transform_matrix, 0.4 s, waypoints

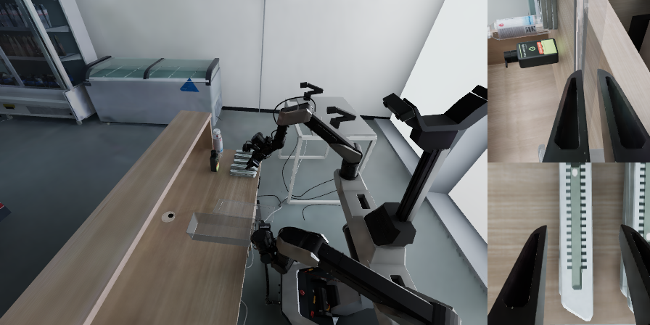R 501 -413 77, 65 -2 -76, -5 -100 -1, 37. L 402 -69 34, 14 -97 -21, -1 21 -98, 7. Camera 422 538 864, 8 -78 -62, -99 -11 0
right matrix: 0.760 -0.046 0.648 0.501 -0.042 -0.999 -0.022 -0.413 0.648 -0.011 -0.761 0.077; gripper: 0.037
left matrix: -0.990 -0.012 0.141 0.402 -0.141 0.207 -0.968 -0.069 -0.017 -0.978 -0.207 0.034; gripper: 0.007

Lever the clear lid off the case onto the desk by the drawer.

right matrix: 0.759 -0.045 0.650 0.501 -0.041 -0.999 -0.021 -0.413 0.650 -0.011 -0.760 0.078; gripper: 0.036
left matrix: -0.989 -0.025 0.146 0.402 -0.148 0.240 -0.959 -0.068 -0.011 -0.970 -0.241 0.018; gripper: 0.000
